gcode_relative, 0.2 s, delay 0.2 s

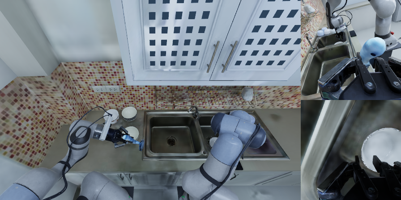R 380 -643 -60, -1 0 -100, 87 50 -1, 37. L 264 147 336, -9 -93 -36, -97 16 -16, 25. Camera -103 11 1077, 69 1 -72, 0 -100 -2

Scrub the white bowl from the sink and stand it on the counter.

T1 G91 G1 X0.0 Y0.0 Z0.0 A0.0 B0.0 C0.0 S37.7
T2 G91 G1 X0.0 Y0.0 Z0.0 A0.0 B0.0 C0.0 S0.0
